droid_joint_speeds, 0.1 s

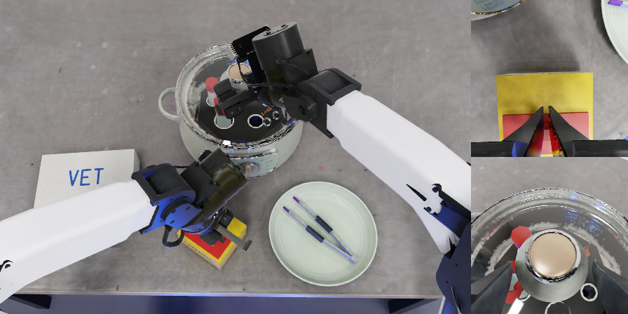R joints 36 110 95 -25 1 1, 451 13 175, 60 41 -68, 56 -83 -1, 71. L joints -50 91 63 -45 -6 -16, 230 57 73, 22 -15 -96, -55 -84 1, 4. Camera -1 5 754, 47 2 -88, 4 -100 0

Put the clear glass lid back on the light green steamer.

[0.00, -0.37, -0.09, -0.22, 0.03, -0.02, 0.19, -0.02, -0.08, -0.08, 0.01, -0.01, -0.02, 0.96]
